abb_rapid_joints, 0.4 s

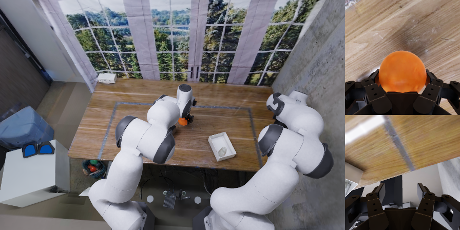R joints -35 26 2 -102 -5 95 -50, 411 -540 154, -49 23 -84, -43 -90 1, 56. L joints -38 30 14 -108 -12 138 -32, 577 -23 95, 1 -3 -100, -50 -87 2, 71. Camera -91 20 1156, 55 3 -83, 6 -100 1
T_ROB_R: MoveAbsJ [-34.6,25.5,1.9,-102.3,-5.1,95.3,-50.2], vmax, fine, tool0;
T_ROB_R: g_MoveTo 55.7;
T_ROB_L: MoveAbsJ [-38.1,29.7,13.7,-108.0,-12.0,137.5,-32.4], vmax, fine, tool0;
T_ROB_L: g_MoveTo 71.0;

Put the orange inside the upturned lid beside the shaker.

T_ROB_R: g_MoveTo 56.1;
T_ROB_L: MoveAbsJ [-44.3,26.6,14.8,-108.0,-9.3,133.3,-42.7], vmax, fine, tool0;
T_ROB_L: g_MoveTo 31.1;
